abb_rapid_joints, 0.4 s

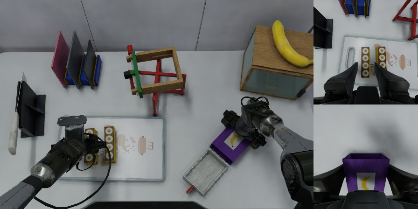R joints 12 112 -60 -7 40 59, 337 -253 28, 6 -4 -100, -68 -74 -1, 90. L joints -20 80 -35 25 27 -45, 280 242 103, 42 4 -91, 9 -100 -1, 44. Camera 5 4 999, 41 2 -91, 2 -100 -2
T_ROB_R: MoveAbsJ [12.0,112.5,-60.0,-6.5,40.3,58.7], vmax, fine, tool0;
T_ROB_R: g_MoveTo 90.3;
T_ROB_L: MoveAbsJ [-20.0,79.8,-34.7,25.2,26.9,-45.1], vmax, fine, tool0;
T_ROB_L: g_MoveTo 44.4;

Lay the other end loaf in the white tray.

T_ROB_R: g_MoveTo 80.0;
T_ROB_L: MoveAbsJ [-19.0,84.2,-33.0,31.1,21.2,-51.0], vmax, fine, tool0;
T_ROB_L: g_MoveTo 44.7;
